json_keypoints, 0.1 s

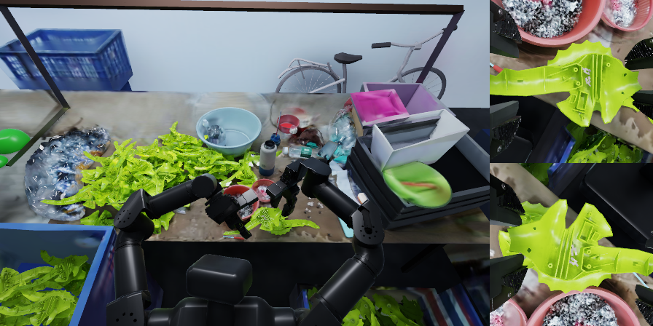R 478 -217 109, -14 16 -98, 75 66 0, 35. L 397 -61 105, 17 -36 -92, -89 -46 1, 54. Camera -126 -47 1074, 68 -1 -74, 0 -100 1
{"right": {"points": [494.7, -235.7, 226.2, 457.3, -235.2, 108.9, 498.3, -198.8, 108.8]}, "left": {"points": [376.3, -18.2, 215.1, 364.1, -78.0, 105.4, 429.9, -44.4, 104.6]}}

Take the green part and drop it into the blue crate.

{"right": {"points": [494.8, -235.8, 226.2, 461.3, -231.8, 108.9, 494.5, -202.5, 108.8]}, "left": {"points": [375.5, -17.2, 230.2, 362.9, -77.1, 120.5, 429.2, -43.4, 119.6]}}
